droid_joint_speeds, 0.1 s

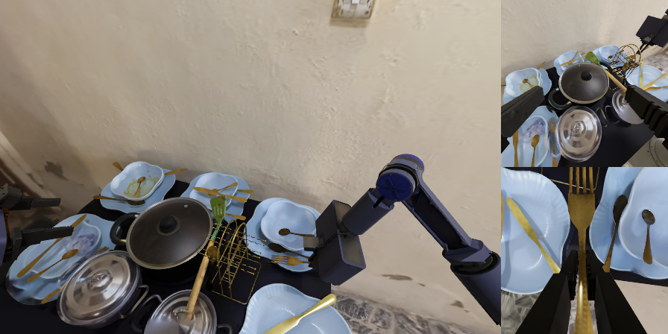R joints -1 74 55 -94 50 107 -35, 625 -155 113, 5 27 -96, 99 -16 0, 7. L joints 3 61 -76 -124 -59 91 -5, 596 337 321, 58 -58 -57, -70 -71 0, 82. Base. Camera 359 1 626, 78 0 -63, 0 -100 0

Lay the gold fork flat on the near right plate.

[-0.47, 0.01, 0.05, -0.81, -0.09, 0.10, 0.66, 1.00, 0.00, 0.00, 0.00, 0.00, 0.00, 0.00, 0.00, 0.00, 0.000, 0.000, 0.00]
